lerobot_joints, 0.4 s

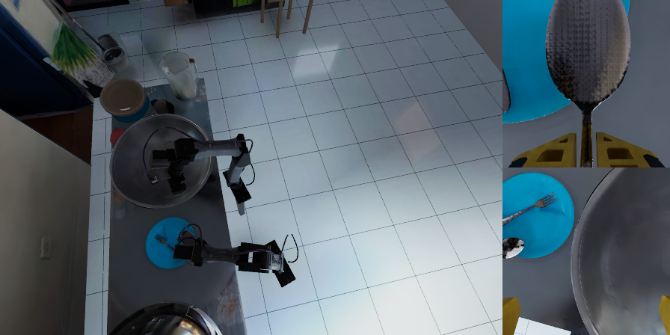R joints -13 77 98 -83 -6 -11, 275 -277 325, 48 0 -87, 0 -100 0, 93. L joints -33 107 74 -40 13 36, 320 -22 75, 11 -35 -93, -95 -32 0, 9. Camera 125 181 1302, -18 -34 -93, -88 47 0
{"right_j1.pos": -12.5, "right_j2.pos": 76.8, "right_j3.pos": 98.4, "right_j4.pos": -83.2, "right_j5.pos": -5.7, "right_j6.pos": -11.3, "right_grip.pos": 100, "left_j1.pos": -32.9, "left_j2.pos": 107.5, "left_j3.pos": 74.4, "left_j4.pos": -40.0, "left_j5.pos": 13.1, "left_j6.pos": 36.3, "left_grip.pos": 9}

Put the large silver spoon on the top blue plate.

{"right_j1.pos": -12.5, "right_j2.pos": 76.8, "right_j3.pos": 98.4, "right_j4.pos": -83.2, "right_j5.pos": -5.7, "right_j6.pos": -11.3, "right_grip.pos": 100, "left_j1.pos": -35.6, "left_j2.pos": 121.9, "left_j3.pos": 91.5, "left_j4.pos": -43.3, "left_j5.pos": 9.9, "left_j6.pos": 27.8, "left_grip.pos": 0}
